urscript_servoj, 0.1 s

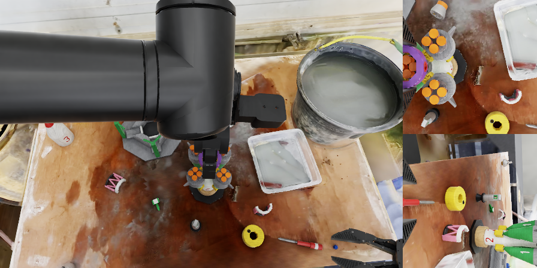R joints -19 -91 104 -79 -47 -80 32, 161 -337 54, 25 90 -37, 96 -27 0, 41. L joints -128 8 -107 -101 85 70 -37, 353 -36 229, 0 0 -100, -99 11 0, 48. Camera 155 -5 761, 44 -3 -90, -7 -100 0
servoj([-0.3380, -1.5825, 1.8184, -1.3862, -0.8134, -1.3881, 0.5511]) # right
rq_move(159) # right
servoj([-2.2424, 0.1381, -1.8732, -1.7641, 1.4829, 1.2254, -0.6401]) # left
rq_move(141) # left

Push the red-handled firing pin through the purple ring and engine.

rq_move(161) # right
servoj([-2.2233, 0.1364, -1.8771, -1.7664, 1.4888, 1.2241, -0.6166]) # left
rq_move(245) # left
